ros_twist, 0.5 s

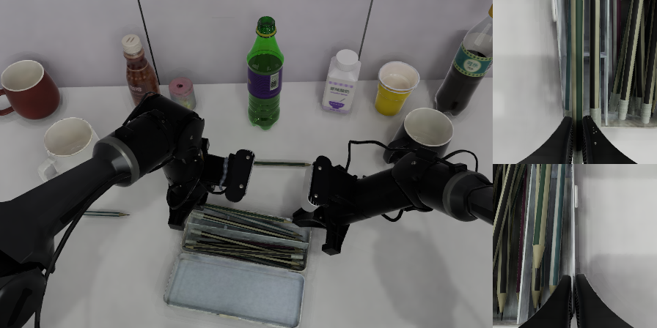R 342 -80 33, 12 65 -75, 98 -19 0, 2. L 358 86 63, 7 -5 -100, -97 23 -8, 6. Camera 5 1 713, 55 1 -84, 0 -100 -1

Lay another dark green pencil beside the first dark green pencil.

right_twist: {linear: {x: 0.000, y: 0.000, z: 0.000}, angular: {x: 0.00, y: 0.00, z: 0.00}}
right_gripper: {position: 0.001}
left_twist: {linear: {x: 0.001, y: 0.000, z: 0.001}, angular: {x: 0.00, y: 0.00, z: 0.00}}
left_gripper: {position: 0.001}
